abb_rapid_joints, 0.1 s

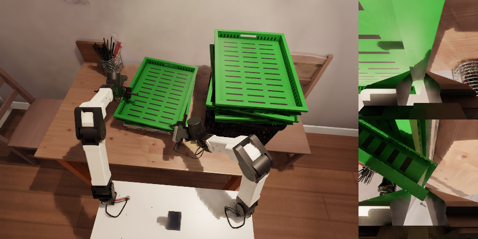R joints 41 103 52 23 -17 -46, 330 57 128, 42 78 -46, -84 15 -51, 20. L joints 4 119 92 -23 10 11, 546 317 120, 63 -11 -77, 17 98 0, 16. Camera -177 -16 1004, 54 3 -84, 8 -100 2
T_ROB_R: MoveAbsJ [41.0,103.1,52.0,22.6,-17.4,-46.0], vmax, fine, tool0;
T_ROB_R: g_MoveTo 19.9;
T_ROB_L: MoveAbsJ [4.2,118.6,92.2,-23.0,9.7,11.1], vmax, fine, tool0;
T_ROB_L: g_MoveTo 16.2;

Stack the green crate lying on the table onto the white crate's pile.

T_ROB_R: MoveAbsJ [40.7,104.1,51.3,23.5,-17.9,-45.7], vmax, fine, tool0;
T_ROB_R: g_MoveTo 0.0;
T_ROB_L: MoveAbsJ [4.5,119.3,91.7,-22.2,9.4,10.9], vmax, fine, tool0;
T_ROB_L: g_MoveTo 0.0;
